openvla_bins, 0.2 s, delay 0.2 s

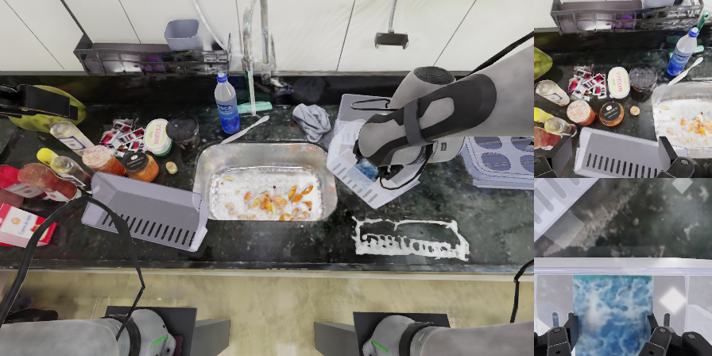R 307 -22 759, 1 48 88, 65 66 -37, 66. L -355 -106 403, 2 -4 100, 100 5 -1, 88. Camera 863, -1 -47 -88

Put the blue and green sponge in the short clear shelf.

128 130 132 128 128 128 77 128 128 128 128 128 128 255
